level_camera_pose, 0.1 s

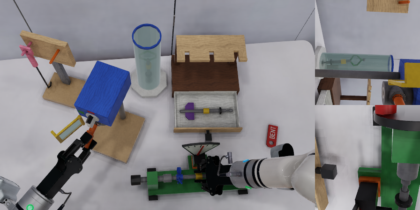R 105 841 170, -51 85 15, 6 20 -98, 16. L -152 711 217, 60 -3 80, -9 -99 4, 32. Camera 914, 0 92 39, 100 0 0
R526710292449585515506520402016 L462678304560497580491401504032

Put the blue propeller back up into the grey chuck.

R525709292453587515507521402001 L462678304560497580491401504021
